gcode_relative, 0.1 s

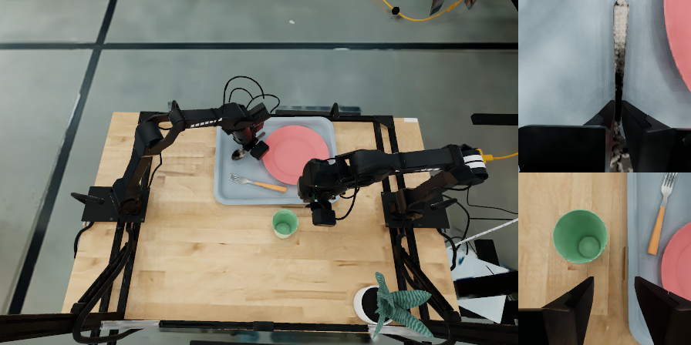R -21 -123 190, -1 38 -92, 100 4 1, 34. L 246 67 27, 15 -13 -98, -68 -73 0, 5. Camera -312 15 1039, 40 1 -91, 2 -100 0

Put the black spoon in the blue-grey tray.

T1 G91 G1 X0.1 Y0.2 Z0.3 A0.0 B0.0 C0.0 S35.4
T2 G91 G1 X-0.1 Y0.3 Z-2.0 A0.0 B0.0 C0.0 S0.0
